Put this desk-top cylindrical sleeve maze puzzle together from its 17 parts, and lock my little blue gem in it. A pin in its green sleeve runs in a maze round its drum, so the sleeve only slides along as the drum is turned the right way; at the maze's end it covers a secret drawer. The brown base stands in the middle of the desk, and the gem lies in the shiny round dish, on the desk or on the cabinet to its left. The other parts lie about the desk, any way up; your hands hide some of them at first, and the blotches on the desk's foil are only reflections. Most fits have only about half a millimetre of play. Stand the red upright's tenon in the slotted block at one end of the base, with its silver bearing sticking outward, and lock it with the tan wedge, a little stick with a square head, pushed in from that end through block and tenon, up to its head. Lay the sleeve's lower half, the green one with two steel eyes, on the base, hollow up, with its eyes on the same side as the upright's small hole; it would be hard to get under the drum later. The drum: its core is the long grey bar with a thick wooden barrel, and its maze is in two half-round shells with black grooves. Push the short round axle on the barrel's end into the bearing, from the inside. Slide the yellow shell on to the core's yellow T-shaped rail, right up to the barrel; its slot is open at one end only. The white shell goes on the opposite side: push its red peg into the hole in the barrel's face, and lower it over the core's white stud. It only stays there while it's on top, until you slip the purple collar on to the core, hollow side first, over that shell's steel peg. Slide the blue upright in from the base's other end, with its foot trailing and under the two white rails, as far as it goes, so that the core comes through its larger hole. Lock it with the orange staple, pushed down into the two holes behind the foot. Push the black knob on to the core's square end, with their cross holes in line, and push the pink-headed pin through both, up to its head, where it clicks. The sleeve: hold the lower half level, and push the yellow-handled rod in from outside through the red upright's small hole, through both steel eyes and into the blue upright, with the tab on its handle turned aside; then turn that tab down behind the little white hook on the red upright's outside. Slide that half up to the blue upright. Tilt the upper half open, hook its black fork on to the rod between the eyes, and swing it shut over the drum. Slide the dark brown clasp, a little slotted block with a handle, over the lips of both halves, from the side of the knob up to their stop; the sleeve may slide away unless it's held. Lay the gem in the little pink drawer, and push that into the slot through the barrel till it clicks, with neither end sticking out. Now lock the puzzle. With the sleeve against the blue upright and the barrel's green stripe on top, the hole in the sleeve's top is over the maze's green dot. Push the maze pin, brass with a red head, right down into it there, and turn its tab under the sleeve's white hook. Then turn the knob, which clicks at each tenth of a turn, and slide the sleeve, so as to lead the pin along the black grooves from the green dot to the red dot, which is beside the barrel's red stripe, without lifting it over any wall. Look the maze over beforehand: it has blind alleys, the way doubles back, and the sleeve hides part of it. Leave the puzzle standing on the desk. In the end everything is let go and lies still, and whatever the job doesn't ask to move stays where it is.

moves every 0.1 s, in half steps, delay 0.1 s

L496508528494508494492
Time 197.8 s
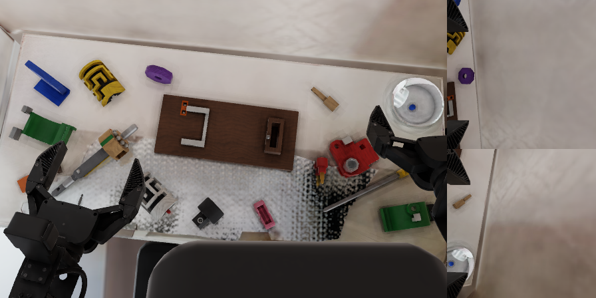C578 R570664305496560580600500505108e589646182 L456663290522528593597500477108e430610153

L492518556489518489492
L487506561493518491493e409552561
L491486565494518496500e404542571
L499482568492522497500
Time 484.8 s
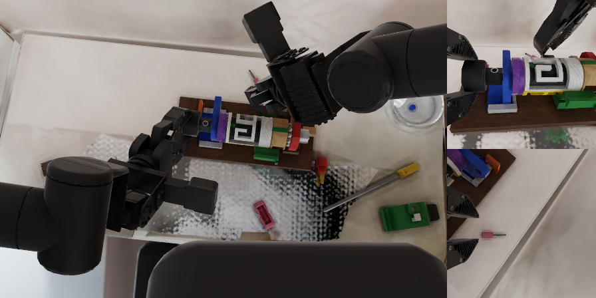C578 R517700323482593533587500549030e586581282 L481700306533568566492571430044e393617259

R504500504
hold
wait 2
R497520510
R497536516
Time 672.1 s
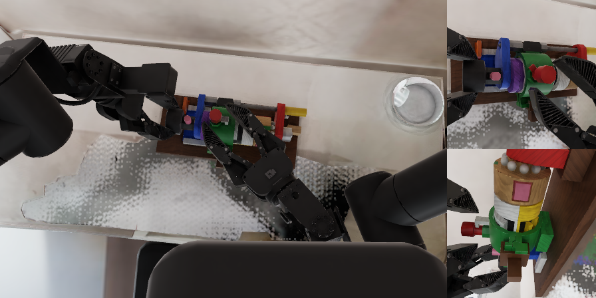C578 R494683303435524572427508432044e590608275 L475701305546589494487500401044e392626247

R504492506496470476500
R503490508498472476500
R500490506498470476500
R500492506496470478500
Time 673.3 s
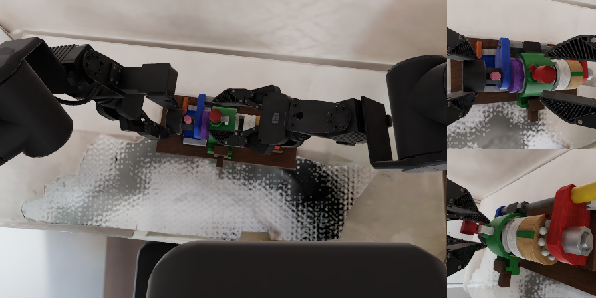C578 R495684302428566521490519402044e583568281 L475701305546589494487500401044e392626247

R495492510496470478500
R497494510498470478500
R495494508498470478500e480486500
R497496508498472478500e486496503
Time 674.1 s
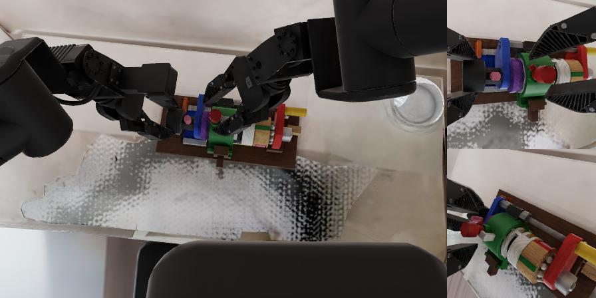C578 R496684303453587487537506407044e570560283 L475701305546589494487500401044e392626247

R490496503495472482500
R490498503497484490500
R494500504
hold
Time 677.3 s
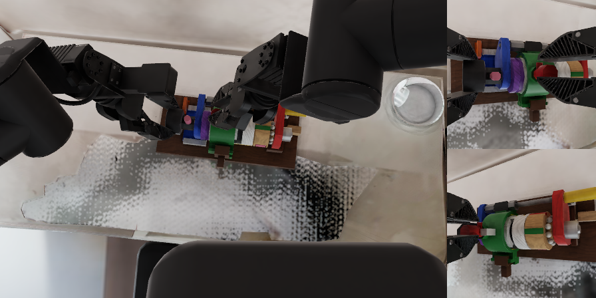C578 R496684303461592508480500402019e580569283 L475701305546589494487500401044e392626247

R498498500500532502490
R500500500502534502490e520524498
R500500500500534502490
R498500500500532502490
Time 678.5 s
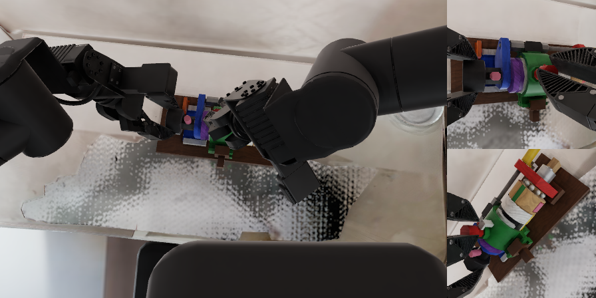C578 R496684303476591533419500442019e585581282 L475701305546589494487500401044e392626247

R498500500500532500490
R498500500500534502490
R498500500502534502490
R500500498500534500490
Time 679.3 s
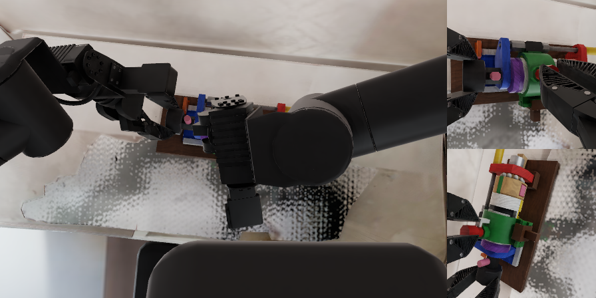C578 R497684303495591540401500487019e581593283 L475701305546589494487500401044e392626247

R496500498500534500490e480544496
R496502498500534502490
R496500500500518502490
hold
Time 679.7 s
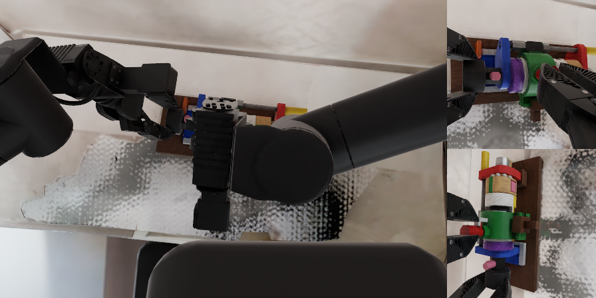C578 R496684303503591541400499509019e578600283 L475701305546589494487500401044e392626247

hold
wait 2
R496500502
R494500502
R496500500
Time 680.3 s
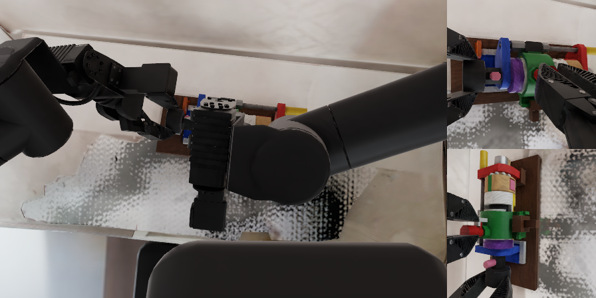C578 R496684303504591540401499510019e577600283 L475701305546589494487500401044e392626247

hold
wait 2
R498498500500500500526
R498498500500500500526
R500500500500500500522
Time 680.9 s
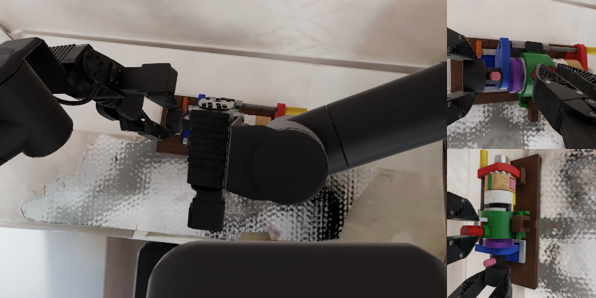C578 R495684303504591541401499510028e577600283 L475701305546589494487500401044e392626247

R502500500500502500509
R502500500
hold
hold
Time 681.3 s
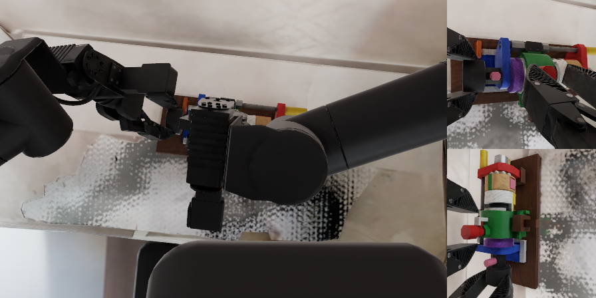C578 R496684303504591541401499511044e577600283 L475701305546589494487500401044e392626247

hold
R500500500
R500496500
R500496500500482500500
R500498502498466500500
R507498507498464498500
R507498509500464498500
R507498509500464498500
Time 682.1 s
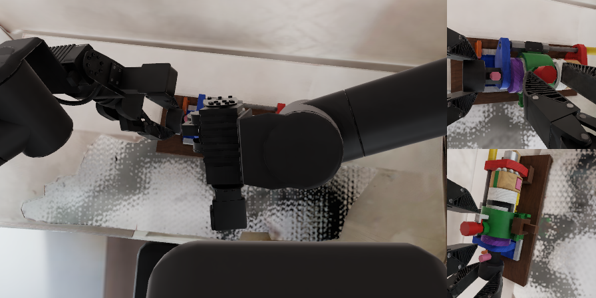C578 R494683302494592539401499488044e581595283 L475701305546589494487500401044e392626247

R509498509498464498500
R509498511498464498500
R509498511500464498500
R509496511500462498500
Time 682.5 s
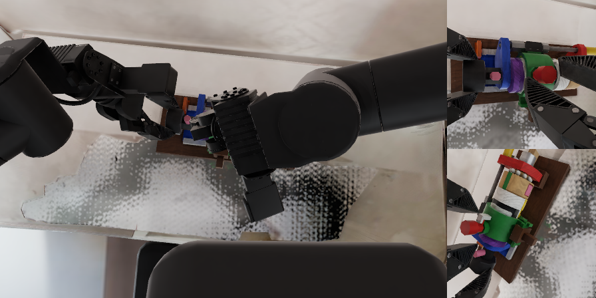C578 R494683302483593534409498458044e584587283 L475701305546589494487500401044e392626247

R509498509500462498500
R509498513500464498500
R507500509500464496500
R505498510500464496500
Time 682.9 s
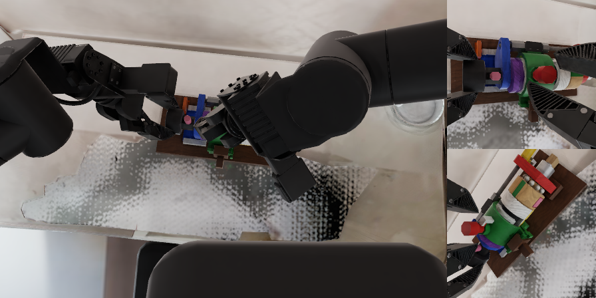C578 R495683302475593527423498437044e584582283 L475701305546589494487500401044e392626247

R504500506500462496500
R505500508500464496500
R506500504500464498500
R506500506500462498500e492492501
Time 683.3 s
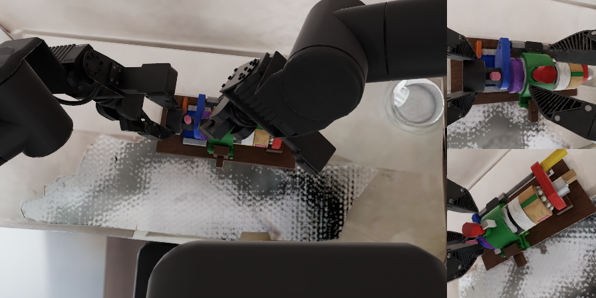C578 R495684303470593519443499418044e581577283 L475701305546589494487500401044e392626247

R506502504500462496500
R498500504498464498500
R500502502498462498500
R504510506500472498500
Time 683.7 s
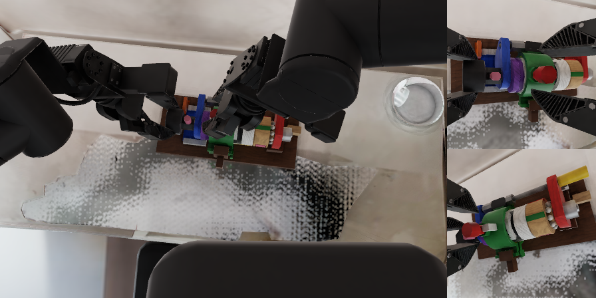C578 R494684303467594509469498405044e579575284 L475701305546589494487500401044e392626247

R504516504500484498500
R502518502500490498500
R502516500500490498500e500518502
R502516498500490500500e502522502
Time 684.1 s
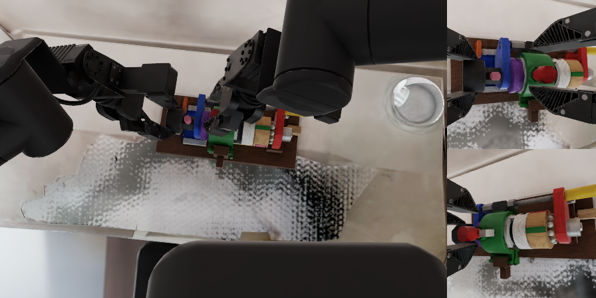C578 R495687304467594505483500402044e577576285 L475701305546589494487500401044e392626247

R498514498498490502500
R500512500498492500500
R504508500
R502504498
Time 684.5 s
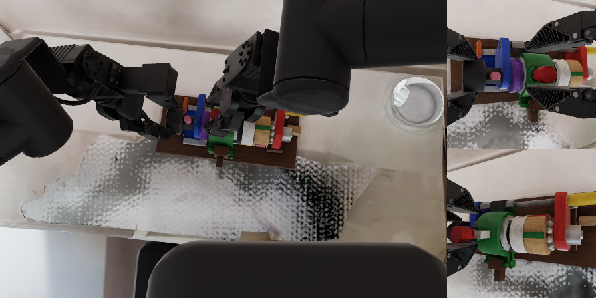C578 R494689304466594503488499401044e577578285 L475701305546589494487500401044e392626247

R502504500
hold
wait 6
R504500498502500500491
R506500496502500500491
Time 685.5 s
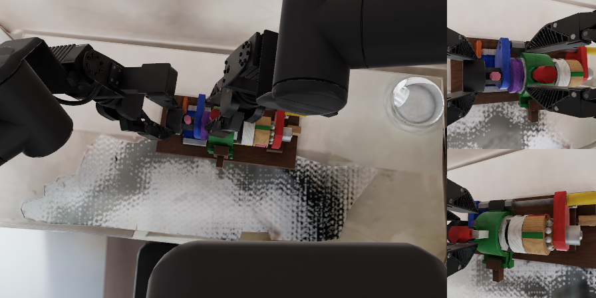C578 R494689304466594503488499401043e577578285 L475701305546589494487500401044e392626247

R506500496500500500489
R502500500500500500493
hold
hold
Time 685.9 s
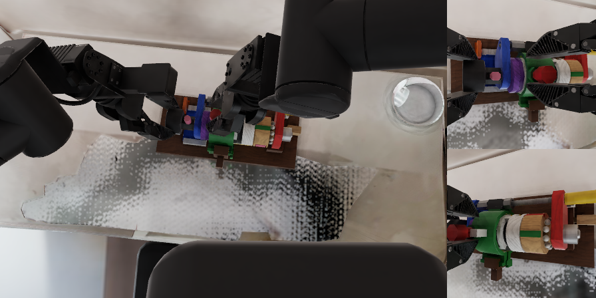C578 R495689303466594503488499401032e577578285 L475701305546589494487500401044e392626247

hold
hold
hold
R502498500500500500469
R502498500500500500469
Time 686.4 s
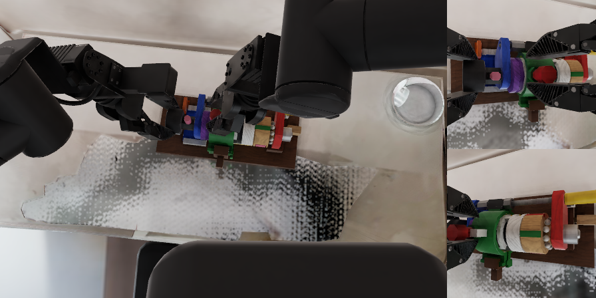C578 R495689303466594503488499401027e577578285 L475701305546589494487500401044e392626247

R500498500500500500479
R502500502502500498482
R502500502502500498481
R502500500500500500481
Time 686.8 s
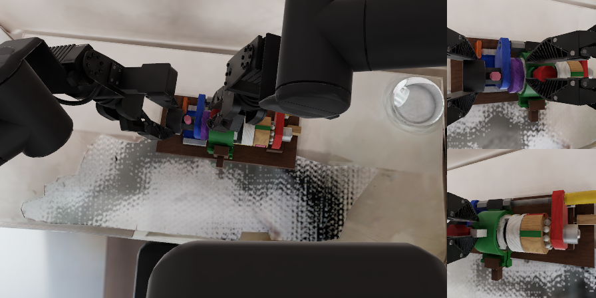C578 R495689303466594503488499401020e577578285 L475701305546589494487500401044e392626247

R502498500
hold
hold
hold
R500498502
R498498502
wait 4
L500500502512498499490
R498498502 L500500504524498496490
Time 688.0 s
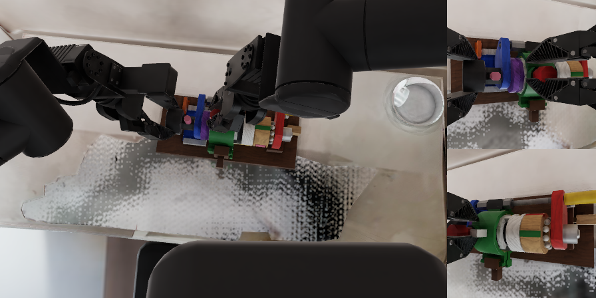C578 R495689303467594503488499401020e577578285 L475701306546589496488502401044e391625246

L500500500528500496490
L500500500528500496490
L500500500530500496490e471462482
Re506516500 L500500500530500496490e473456490
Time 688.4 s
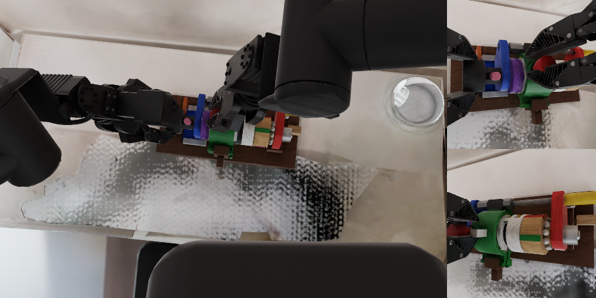C578 R495689303467594503488499401020e577578285 L475701306549586514489522403044e386621240

Re506518498 L498500500528500498490
L498500500528500498490
L498500500528500498490
L498500500528500496490e486472497
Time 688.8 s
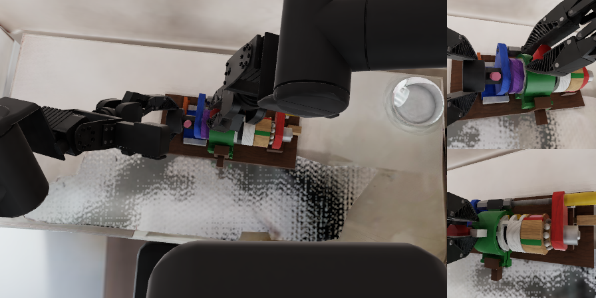C578 R495689303467594503488499401020e578580285 L475701307551580531490542410044e382615237

L498500500528500496490e488472501
L498498500528502498490
Re504514498 L500498500528502498490
Re506516498 L500500500528500498490
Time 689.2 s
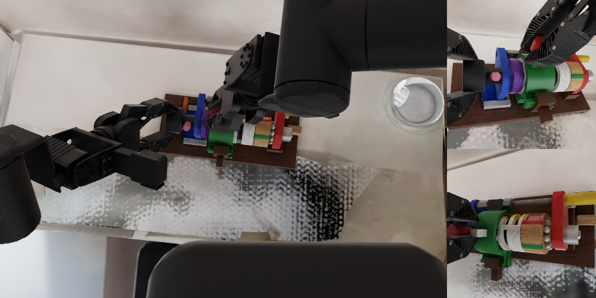C578 R495689303467594503488499401020e578580285 L475700307553571547491560420044e380611236

L498502500528500496490
L498502500528500496490e500498506
L500500500528500496490e503500512
L500498502528502498490
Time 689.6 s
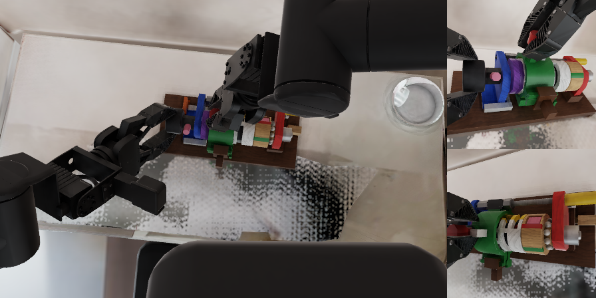C578 R495689303466594503488499401020e579582284 L475700307554558561493575434044e380612234

L500500502528500498490
L500500500528500496490
L500500500528500496490
Re504514498 L500500500530500498490e511522509
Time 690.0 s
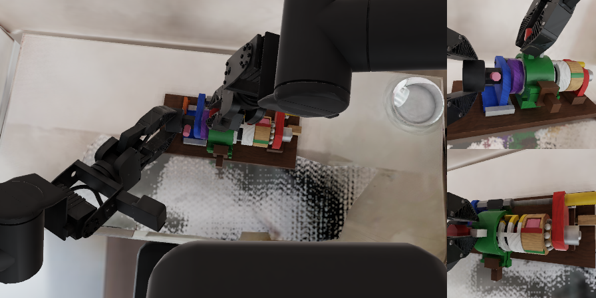C578 R495689304466594503488499401020e579582284 L475700307555544571494587451044e382615234

Re504516498 L500500500530500498490e515522513
L502500502528502498490
L500500502516500497490
L500500500506500498490
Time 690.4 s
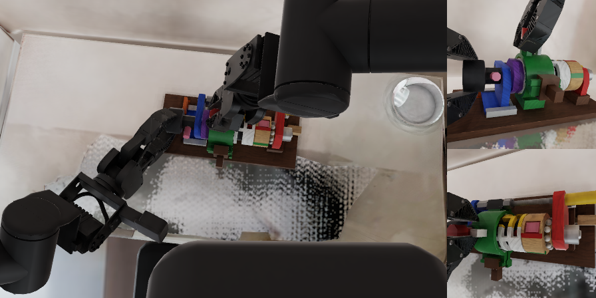C578 R495689303467594503488499401020e580584284 L475700307556529578496595468044e384619235

hold
hold
hold
R500502500498500500490
R502502500
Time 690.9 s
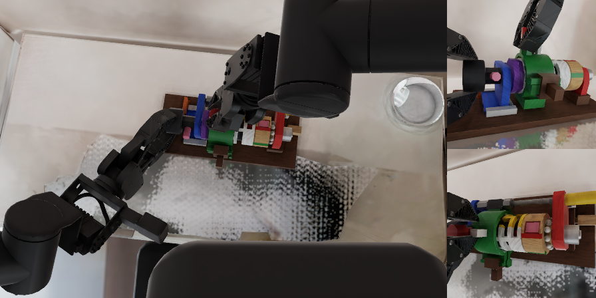C578 R495689303466594503488499401020e580584284 L475700307556527578496595469044e384620235

R508502501
R512502499
R516502497
R516502497
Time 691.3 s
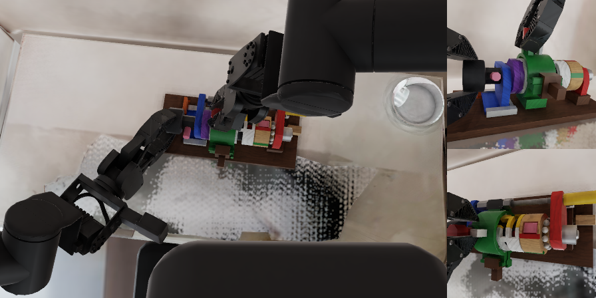C578 R496689303466594503488498401020e581584284 L475700307556527578496595470044e384620235

R514502499
R514502499
R518502497
R516502497
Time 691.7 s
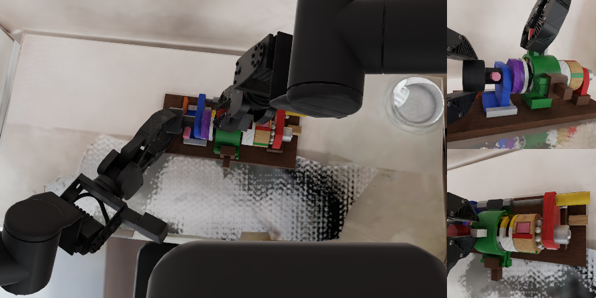C578 R498689303466594503488498401020e583584283 L475699307556527578496595470044e384620235

R516502497
R516502497
R518502497
R514502499
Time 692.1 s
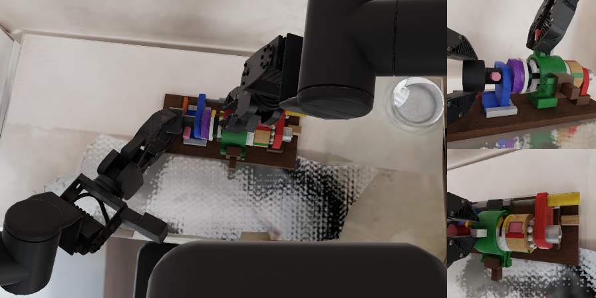C578 R501689303466594503488498401020e585583282 L475699307556527578496595470044e384620235

R508502499
R504502498
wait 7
L502500496
L507500493
L506502494498502500520
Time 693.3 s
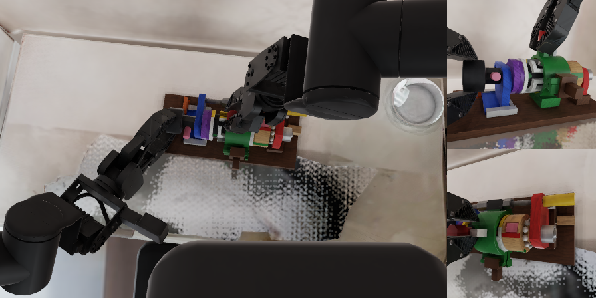C578 R502689303466594503488499401020e586583282 L475699307556527578496595470044e384620235

L506502498498504498520
L504502498482504501523
L496504502469500506513e483462517
L498492506468500503512e483458517
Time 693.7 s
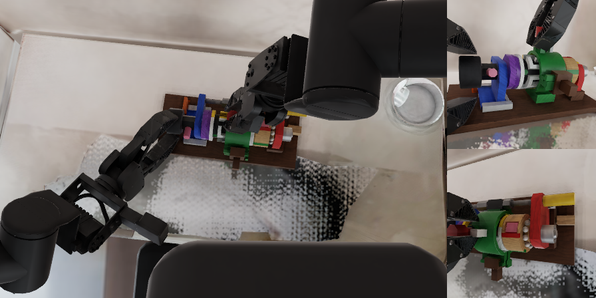C578 R502689303466594503488499401020e586583282 L476701306557537574495591459065e383617236

L502494504468500503508
L498496506465500505511
L500492506465500505507
L499490508468500503505
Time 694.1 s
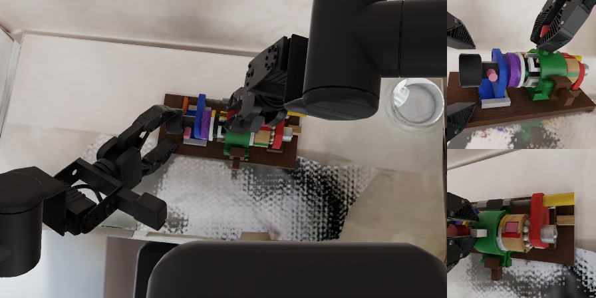C578 R502689303466594503488499401020e586583282 L476702305556554563492579439075e381611238

L502492506468500503500
L499494508467500505500
L499492510467500505500
L499492510468498503500
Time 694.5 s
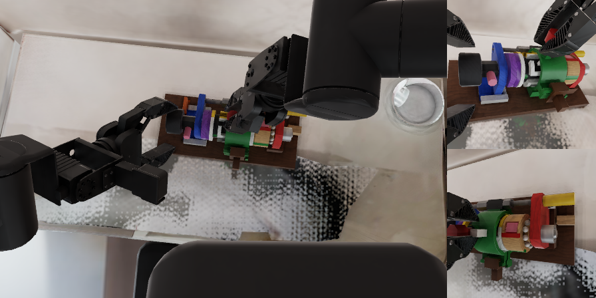C578 R502689303466594503488499401020e586583282 L476702305554571546489560421078e380608241

L501492508468498503500
L499494508467500505500
L497494510467500505500
L499494512468500503500
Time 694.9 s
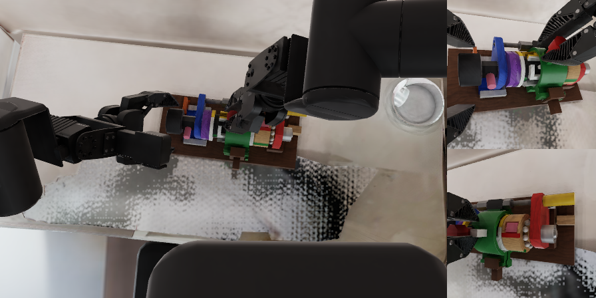C578 R502689303466594503488499401020e586583282 L476702304551582527488538408078e381608245

L499494510468498503500
L497496510467498505500
L499496508467500505500
L501496510467500505500
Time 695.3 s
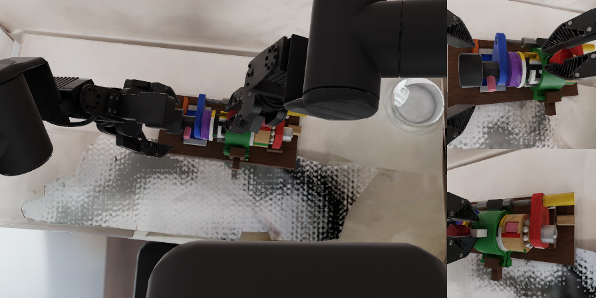C578 R502689303466594503488499401020e586583282 L476702304548587505487513402078e385610252

L499496508466498503500
L499496508466498503500
L497496508465498505500
L502496506465498505500
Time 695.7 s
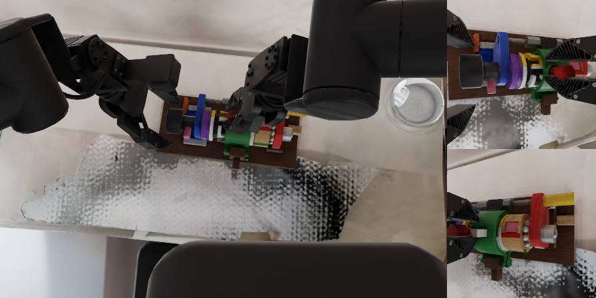C578 R502689303466594503488499401020e586583282 L476701304545587483487487402078e391613260

L500498504465500505500
L500500504480500502460
L500500506494498502460
L498498498498498500460
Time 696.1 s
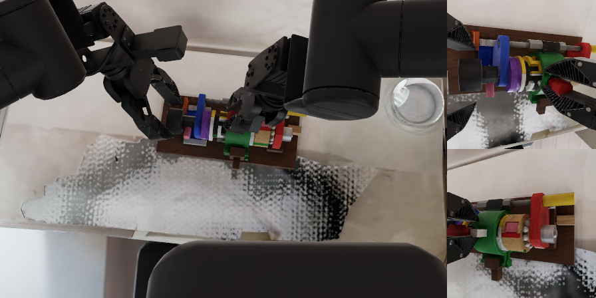C578 R502689303466594503488499401020e586583282 L476701304543584468487470405061e397616266

L500498496500500500460
L500498498500500500460
L500498498498500500460
L500498498498500500460
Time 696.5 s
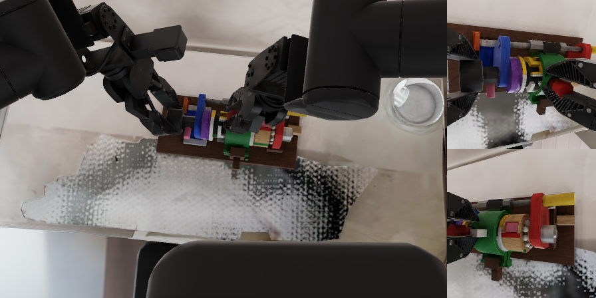C578 R502689303466594503488499401020e586583282 L476701305543584468488470405044e397615266

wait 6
L500500498512500497490
L500500500522500496490
L500500498528500496490
L500500498528500496490
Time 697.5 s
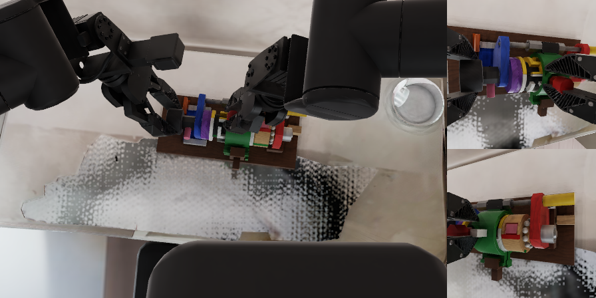C578 R502689303466594503488499401020e586583282 L476701305545587479488483402044e393614262

L500500498528502496490
L500500498528502496490
L500500498528500496490
L500498498528500496490
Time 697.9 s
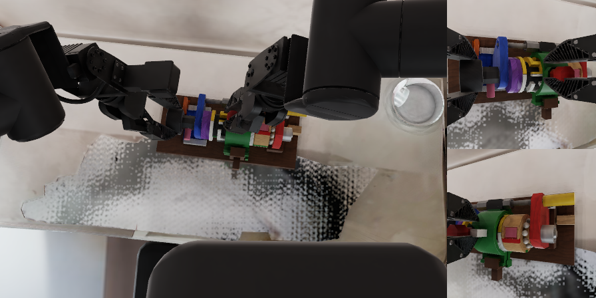C578 R502689303466594503488499401020e586583282 L476701305547588495487501401044e388612256

L500498498528500496490
L500500498528500496490
L500500498528500496490
L500500496528500496490
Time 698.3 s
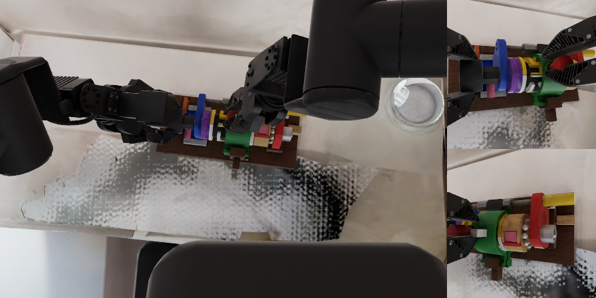C578 R502689303466594503488499401020e586583282 L476701306549586513488521403044e384610250

L500500496528502496490
L500500498528502498490
L500500498528500498490
L500500496528500496490
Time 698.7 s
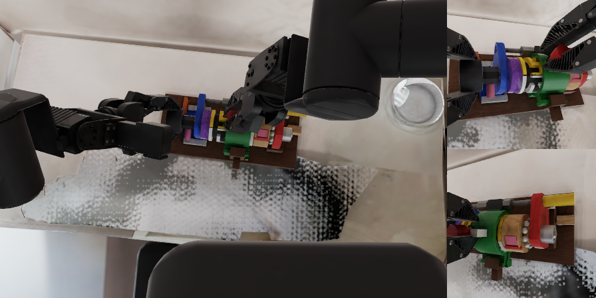C578 R502689303466594503488499401020e586583282 L476701306551581530488541410044e381608245

L500500496528500496490
L500500496528500496490
L500500496528500496490
L500500496528500496490
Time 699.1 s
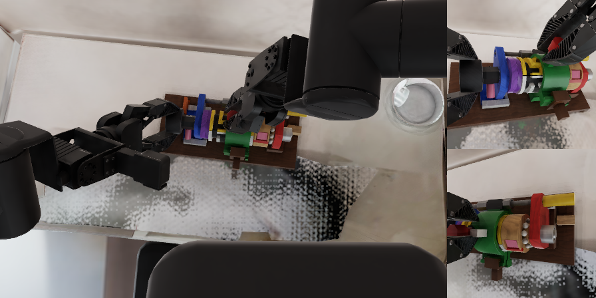C578 R502689303466594503488499401020e586583282 L476701307552571547490560420044e380608241

L500500496528500496490
L500500498528500496490
L502500498526502496490
L502500498528502496490
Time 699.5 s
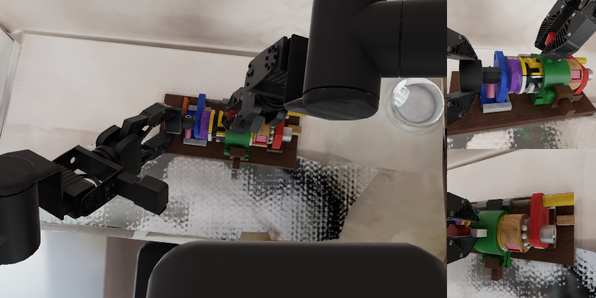C578 R502689303466594503488499401020e586583282 L476700307554559560492575434044e380610239

L502500496516500497490
L502502496
hold
hold
